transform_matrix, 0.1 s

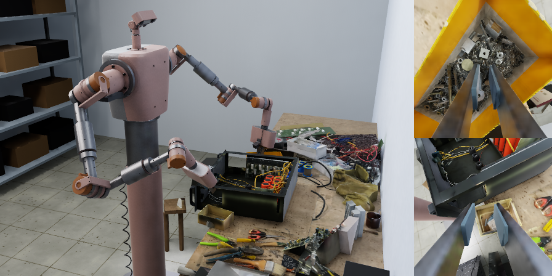R 455 -306 141, 22 56 -80, 90 -44 -6, 25. L 514 291 37, -9 -15 -98, -87 50 0, 12. Camera 941 -1678 879, -32 88 -34, 94 34 0
right matrix: 0.387 0.896 0.218 0.455 0.702 -0.440 0.559 -0.306 0.597 -0.063 -0.800 0.141; gripper: 0.025
left matrix: -0.490 -0.867 -0.090 0.514 -0.854 0.498 -0.153 0.291 0.177 0.002 -0.984 0.037; gripper: 0.012

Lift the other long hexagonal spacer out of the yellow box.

right matrix: 0.387 0.896 0.219 0.455 0.702 -0.440 0.559 -0.306 0.597 -0.063 -0.800 0.141; gripper: 0.026
left matrix: -0.488 -0.869 -0.082 0.515 -0.855 0.495 -0.154 0.291 0.174 -0.005 -0.985 0.037
